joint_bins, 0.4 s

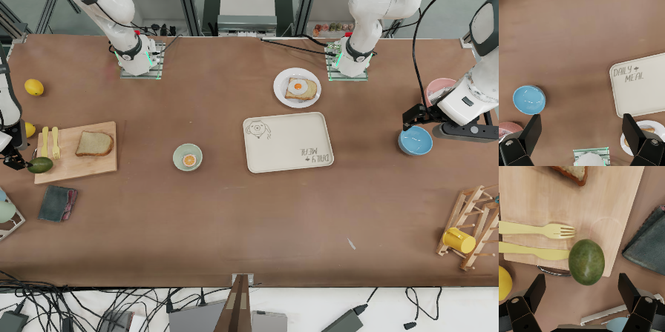R joints -28 21 -1 -114 0 136 -141, 528 -828 125, -1 -3 -100, 93 36 -2, 88. L joints -1 4 -3 -93 2 94 3, 568 488 423, -4 3 -100, -13 -99 -3, 88. Camera 884 8 1035, -33 1 -95, 0 100 1

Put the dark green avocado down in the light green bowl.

127 133 128 129 128 132 126 254 128 128 128 128 128 128 128 255
